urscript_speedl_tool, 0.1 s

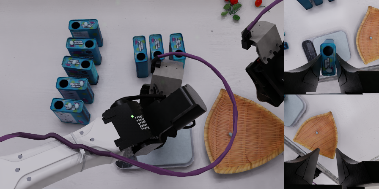R 243 660 288, -33 89 30, 70 2 72, 43. L 12 707 245, 14 77 62, 98 0 -22, 35. Camera 855, -4 92 39, 100 4 0

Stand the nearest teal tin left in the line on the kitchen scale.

speedl(in_tool([0.000, 0.000, 0.000, 0.00, 0.00, 0.00]), a=5) # right
rq_move(130) # right
speedl(in_tool([-0.022, -0.006, 0.021, 0.02, -0.02, 0.02]), a=5) # left
rq_move(184) # left
